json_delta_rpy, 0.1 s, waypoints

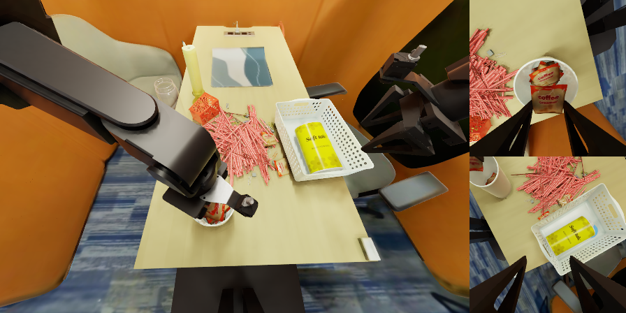R 399 -245 220, 15 34 -93, 91 -42 0, 69. L 314 82 120, -1 0 -100, -88 48 1, 49. Base. Camera 221 24 444, 51 -2 -86, -2 -100 1

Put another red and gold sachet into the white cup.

{"right": {"position": {"x": -0.5, "y": -0.1, "z": -0.9}, "rotation": {"roll": -0.2, "pitch": 0.4, "yaw": 0.0}, "grip": 0.68}, "left": {"position": {"x": -0.8, "y": -1.3, "z": -1.3}, "rotation": {"roll": 0.2, "pitch": -0.2, "yaw": -0.8}, "grip": 0.46}}
